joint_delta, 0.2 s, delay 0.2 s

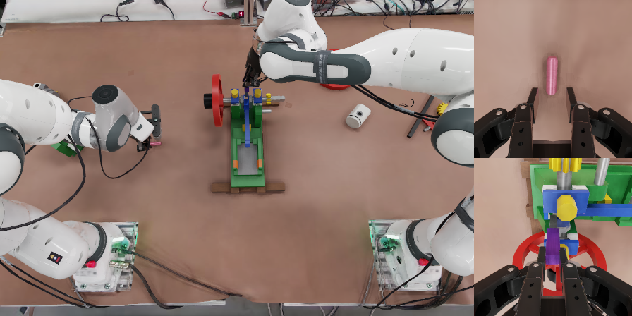R joints 29 30 17 -92 7 133 129, 508 17 221, -1 33 -95, -100 -2 0, 16. L joints -27 6 8 -158 -6 164 67, 374 396 37, 0 0 -100, -99 -14 0, 34. Camera -47 30 1042, 33 2 -94, -1 -100 -3

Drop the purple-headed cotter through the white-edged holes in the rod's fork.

R497500503489506515498484 L500500500500500499500499
